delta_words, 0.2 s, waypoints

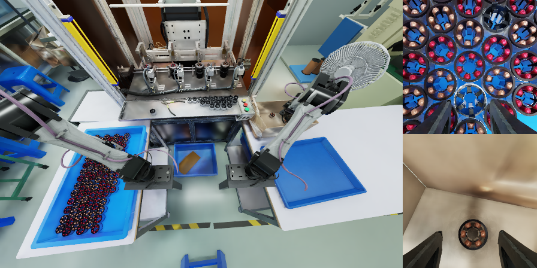R 622 637 477, 60 76 27, 42 -1 -91, 52. L -514 646 216, -46 85 24, 44 -2 90, 35. Camera 565, 1 88 47, 100 -1 0

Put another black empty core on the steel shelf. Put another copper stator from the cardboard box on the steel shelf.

R right 0 close 1 L left 6 up 5 ccw 1 tipleft 2 close 1
